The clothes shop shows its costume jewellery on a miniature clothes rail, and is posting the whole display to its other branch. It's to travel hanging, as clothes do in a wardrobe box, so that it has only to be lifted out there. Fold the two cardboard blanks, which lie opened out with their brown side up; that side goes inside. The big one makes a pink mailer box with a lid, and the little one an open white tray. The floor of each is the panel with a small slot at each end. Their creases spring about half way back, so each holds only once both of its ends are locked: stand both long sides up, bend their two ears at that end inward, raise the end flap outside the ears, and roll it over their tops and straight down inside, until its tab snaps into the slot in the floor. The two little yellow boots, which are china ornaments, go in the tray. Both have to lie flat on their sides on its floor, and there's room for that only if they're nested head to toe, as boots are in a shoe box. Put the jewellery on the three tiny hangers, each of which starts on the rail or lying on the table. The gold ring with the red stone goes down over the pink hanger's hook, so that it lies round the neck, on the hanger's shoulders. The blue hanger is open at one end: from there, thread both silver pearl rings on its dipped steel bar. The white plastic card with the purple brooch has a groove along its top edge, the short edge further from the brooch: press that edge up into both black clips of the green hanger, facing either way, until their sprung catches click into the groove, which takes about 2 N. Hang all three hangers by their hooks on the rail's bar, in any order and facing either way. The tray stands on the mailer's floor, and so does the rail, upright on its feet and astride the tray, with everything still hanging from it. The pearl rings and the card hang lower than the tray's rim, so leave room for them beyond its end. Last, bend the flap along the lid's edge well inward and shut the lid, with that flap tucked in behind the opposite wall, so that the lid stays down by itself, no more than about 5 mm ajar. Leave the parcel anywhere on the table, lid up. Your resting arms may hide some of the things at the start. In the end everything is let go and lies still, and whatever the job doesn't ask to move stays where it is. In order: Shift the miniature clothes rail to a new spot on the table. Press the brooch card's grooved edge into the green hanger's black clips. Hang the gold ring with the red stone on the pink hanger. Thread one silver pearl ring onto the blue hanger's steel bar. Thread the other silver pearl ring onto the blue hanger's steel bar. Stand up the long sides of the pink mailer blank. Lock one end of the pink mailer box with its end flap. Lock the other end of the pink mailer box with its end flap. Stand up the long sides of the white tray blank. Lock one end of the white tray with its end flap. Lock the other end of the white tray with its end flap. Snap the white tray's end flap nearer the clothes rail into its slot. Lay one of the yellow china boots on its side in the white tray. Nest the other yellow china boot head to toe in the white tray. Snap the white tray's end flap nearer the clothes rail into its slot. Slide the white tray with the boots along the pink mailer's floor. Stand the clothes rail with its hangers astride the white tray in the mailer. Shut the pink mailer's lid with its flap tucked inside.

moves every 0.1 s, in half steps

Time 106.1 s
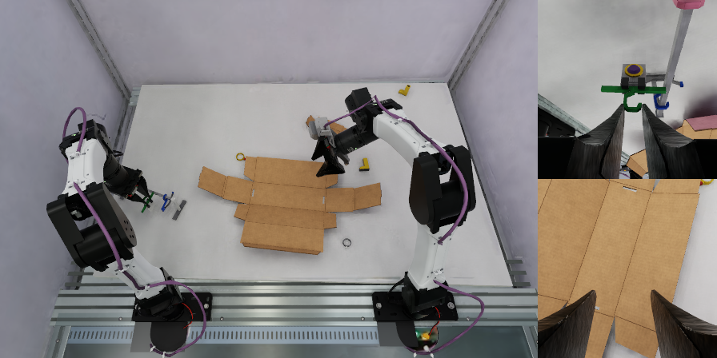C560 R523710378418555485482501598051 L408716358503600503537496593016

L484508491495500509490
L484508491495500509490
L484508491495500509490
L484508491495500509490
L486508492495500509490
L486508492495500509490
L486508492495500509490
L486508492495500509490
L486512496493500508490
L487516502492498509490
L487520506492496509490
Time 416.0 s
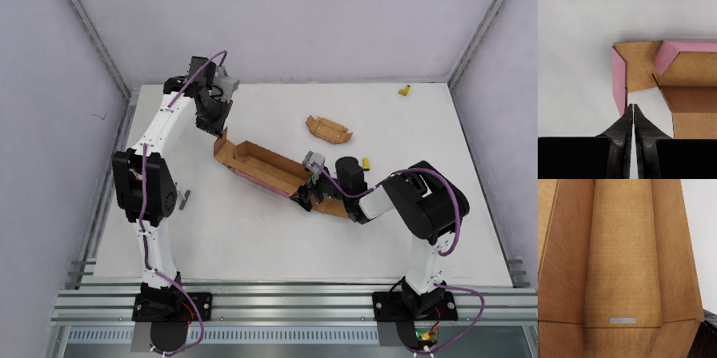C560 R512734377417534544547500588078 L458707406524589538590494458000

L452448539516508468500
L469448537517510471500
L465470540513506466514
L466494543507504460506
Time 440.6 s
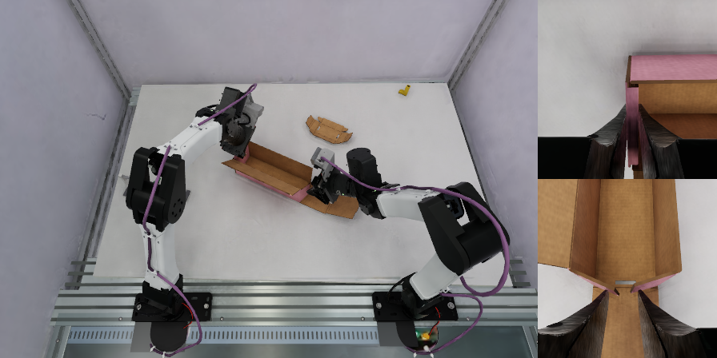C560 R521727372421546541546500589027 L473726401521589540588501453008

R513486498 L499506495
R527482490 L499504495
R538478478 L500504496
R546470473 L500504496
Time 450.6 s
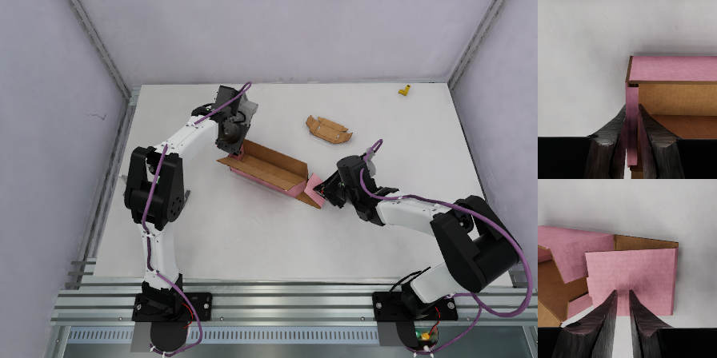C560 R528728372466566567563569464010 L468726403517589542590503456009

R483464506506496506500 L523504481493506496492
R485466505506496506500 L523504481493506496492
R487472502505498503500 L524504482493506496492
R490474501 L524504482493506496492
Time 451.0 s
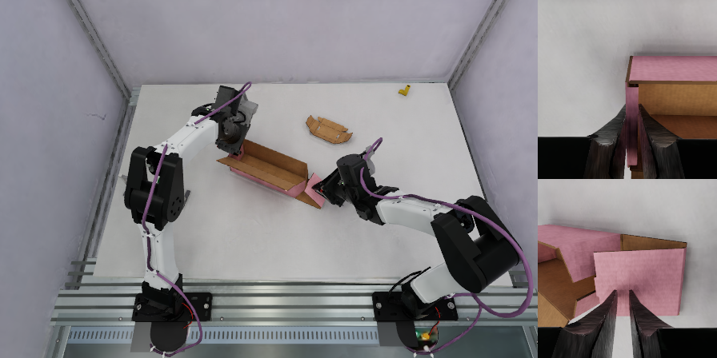C560 R527727372465565567562570465010 L468726403517589542590503456009

R490474501 L524504482493506496492
R490474501 L523504481493506496492
R490478501 L523504481493506496492
R493486500 L523504481493506496492
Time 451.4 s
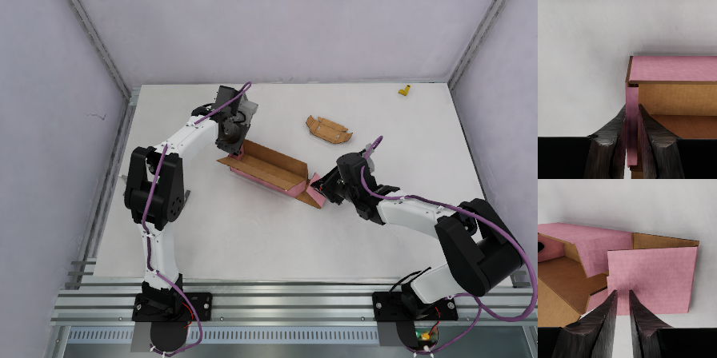C560 R526724373463563568561572466010 L468726403517589542590503456009

L524504482493506496492
R503504499 L525504480493506496492
R503504499 L523504481493506496492
R503504499 L523504481493506496492
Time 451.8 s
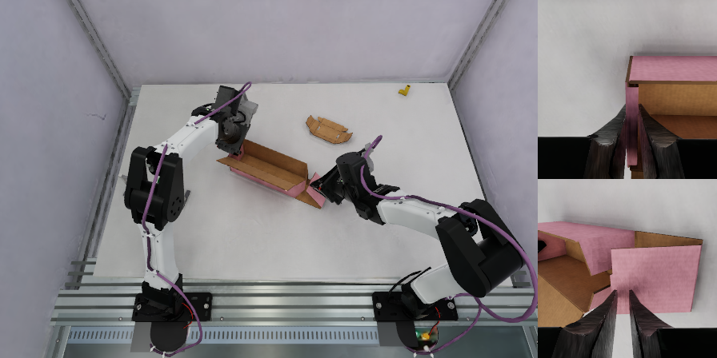C560 R525723372463563568561572467010 L468726403517589542590503456009

R502504501 L524504482493506496492
L524504482493506496492
L523504481493506496492
L523504481493506496492
L524504482493506496492
L524504482493506496492
R503498499500500500509 L524504482493506496492
R504492500501500503509 L523504481493506496492
R504488500501500505516 L524504482493506496492
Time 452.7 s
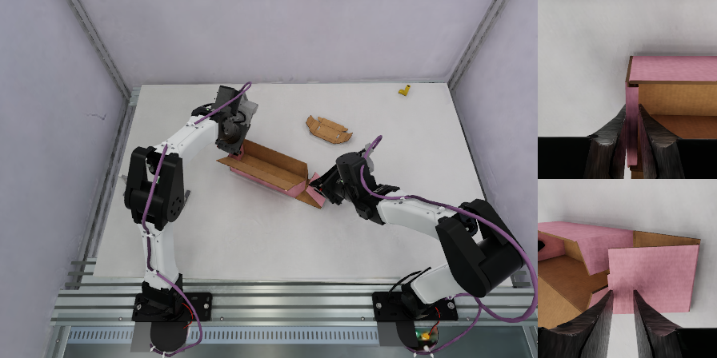C560 R525723372463563568561572467019 L468726403517589542590503456009

R504482500503500506510 L524504482493506496492
R501480498504500509517 L523504481493506496492
R501480498504498509511 L524504482493506496492
R501484498504498509518 L524504482493506496492
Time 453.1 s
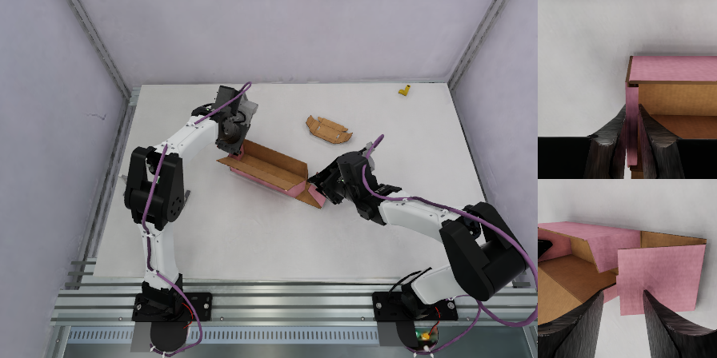C560 R525721373462562569560573468037 L468726403517589542590503456009

R499488497503498511511 L524504482493506496492
R496490500502498508511 L523504481493506496492
R492492502501498505505 L524504482493506496492
R487492506501498503507 L524504482493506496492
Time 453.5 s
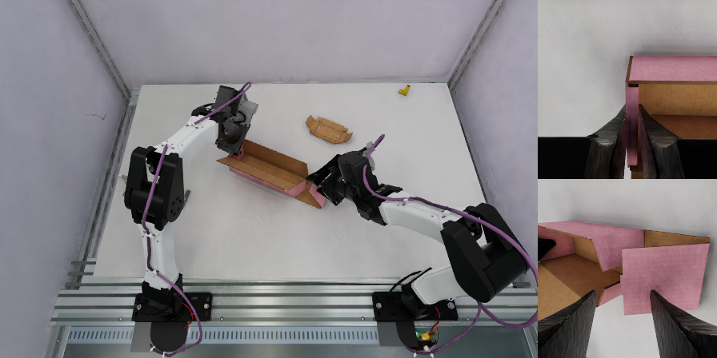C560 R525720373462561569559574468051 L468726403517589542590503456009

R482490508500498500505 L524504482493506496492
R479492513495500493500 L524504482493506496492
R477500512490500485500 L524504482493506496492
R480510511486500480500 L523504481493506496492
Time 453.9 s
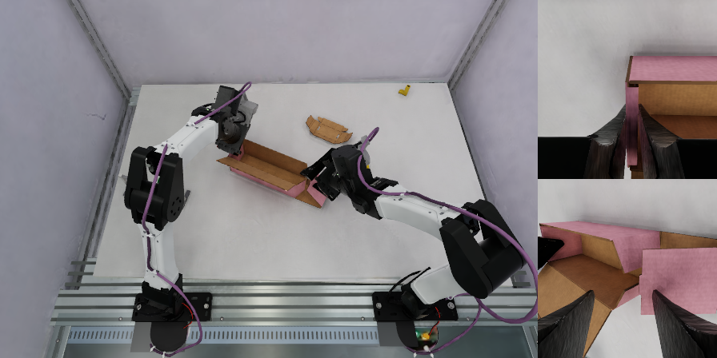C560 R521716375462562569561573469054 L468726403517589542590503456009

R486518508483502474500 L523504481493506496492
R491524504481502473495 L523504481493506496492
R492526502480502470495 L523504481493506496492
R498530499480502467494 L524504482493506496492
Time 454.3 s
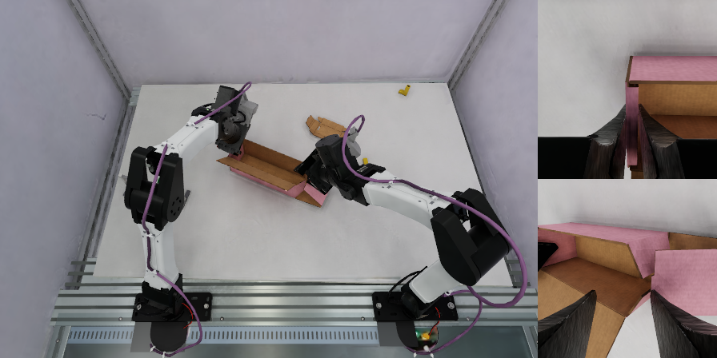C560 R517716377469569565568564464050 L468726403517589542590503456009

R505532496478502462500 L523504481493506496492
R508534493478500459500 L523504481493506496492
R507536492478500459500 L523504481493506496492
R510538492478498459500 L524504482493506496492
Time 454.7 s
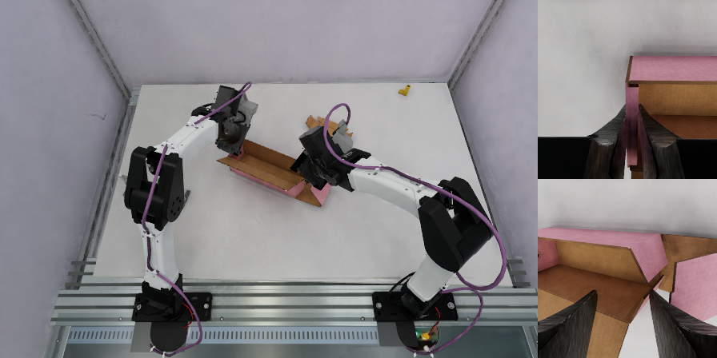C560 R516717379481578560576550459049 L468726403517589542590503456009

R512540488476498458500 L524504482493506496492
R515540486474498457494 L523504481493506496492
R517540482474498457494 L523504481493506496492
R521542480474500457492 L523504481493506496492
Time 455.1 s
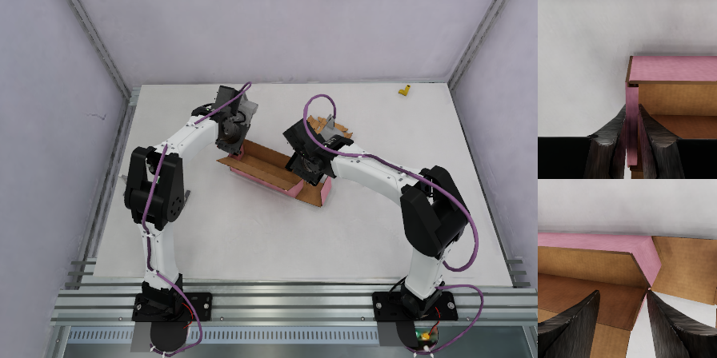C560 R515719379494585553583533455043 L468726403517589542590503456009

R524542479475498460500 L524504482493506496492
R525542480475500460493 L524504482493506496492
R527542478475500460500 L523504481493506496492
R527534481482500467500 L524504482493506496492
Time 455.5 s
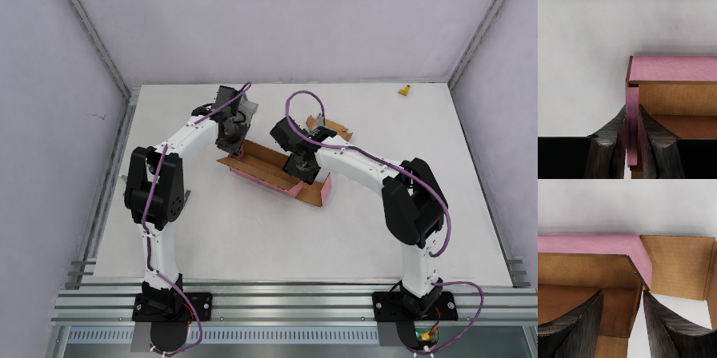C560 R515722379507589545587517453036 L468726403517589542590503456009

R526528483486500476500 L525504480493506496492
R526522483491500483500 L523504481493506496492
R523516488494500487500 L523504481493506496492
R520514493494500490500 L523504481493506496492
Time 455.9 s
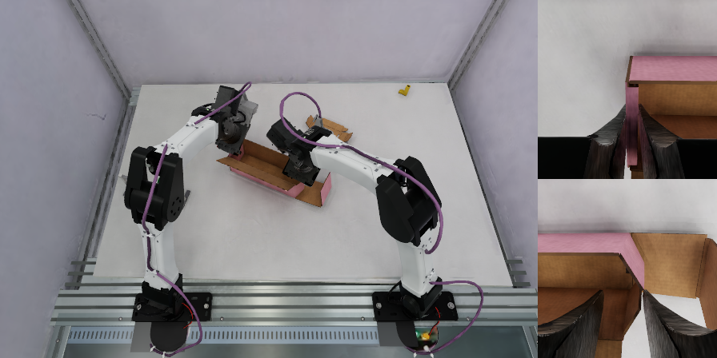C560 R516724377511590542588512453036 L468726403517589542590503456009

R518514492494500490500 L524504482493506496492
R516514493496500491500 L524504482493506496492
R512512495495500493500 L523504481493506496492
R508508498 L523504481493506496492
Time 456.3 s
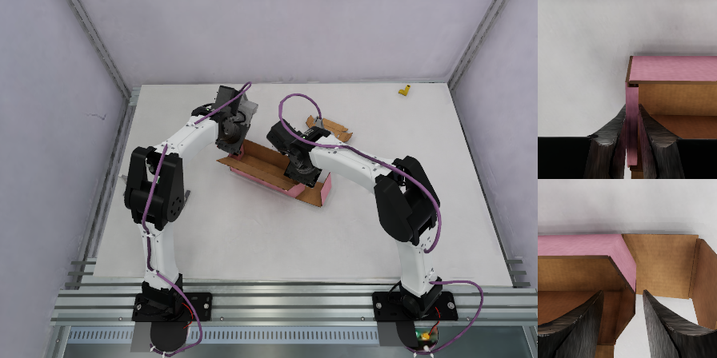C560 R518725376514590541588507453036 L468726403517589542590503456009

R504504500 L524504482493506496492
L524504482493506496492
R498496503 L523504481493506496492
R496496502 L524504482493506496492
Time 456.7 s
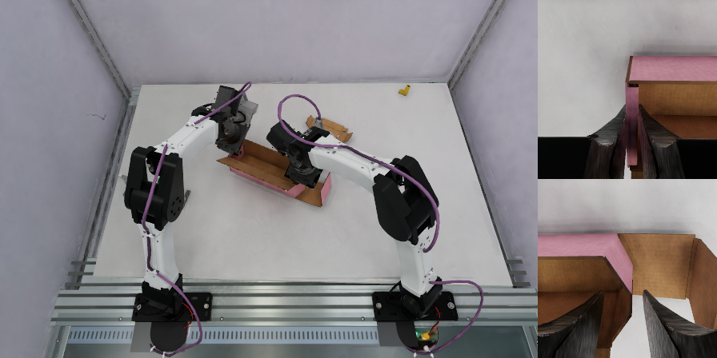C560 R518726376515590540588506453036 L468726403517589542590503456009

R497496501 L524504482493506496492
L524504482493506496492
L523504481493506496492
R500502500501500498495 L523504481493506496492
R503504499499500497495 L525504480493506496492
R505506499497500494491 L524504482493506496492
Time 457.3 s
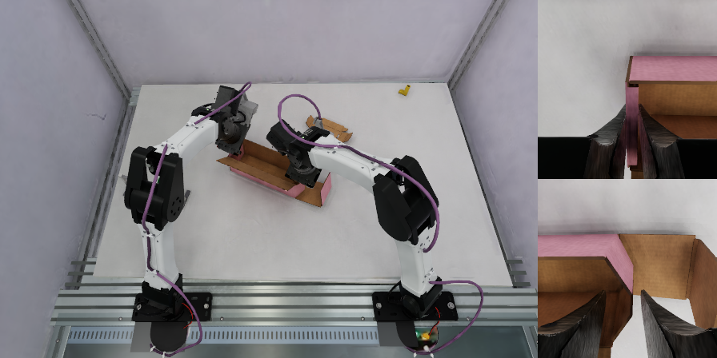C560 R518726376515590540588506453031 L468726403517589542590503456009

R508510498495502493494 L524504482493506496492
R509512496494502490491 L523504481493506496492
R511514493494500490495 L524504482493506496492
R511510493496500491492 L524504482493506496492
